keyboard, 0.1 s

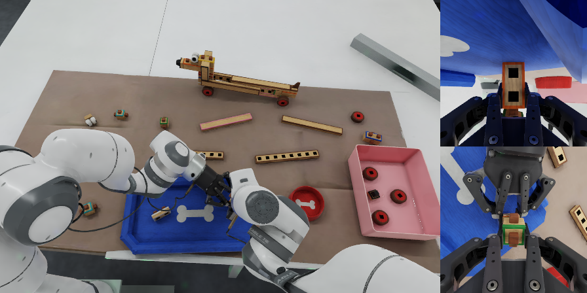R 73 880 321, -9 92 38, 52 -28 80, 32. L 69 930 330, 75 49 -45, 51 0 86, 32. Camera 975, 2 86 51, 100 -2 0

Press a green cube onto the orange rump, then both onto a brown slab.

R> w1 x31 L> x32
